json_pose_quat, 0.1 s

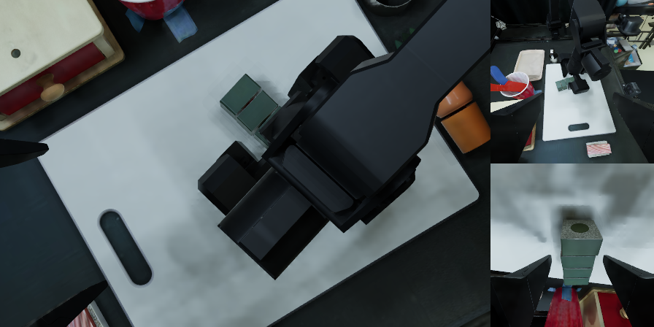R -41 -57 40, 34 9 -94, -24 97 1, 65. L -48 110 285, -11 -75 -65, -99 13 1, 86. Camera -107 15 702, 7 -5 -100, -53 -85 0
{"right": {"position": [-0.041, -0.057, 0.040], "rotation": [0.177, -0.118, 0.977, 0.024], "gripper": 0.065}, "left": {"position": [-0.048, 0.110, 0.285], "rotation": [0.318, 0.600, -0.682, 0.271], "gripper": 0.086}}

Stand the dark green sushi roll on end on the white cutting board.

{"right": {"position": [-0.040, -0.057, 0.037], "rotation": [0.177, -0.119, 0.977, 0.023]}}
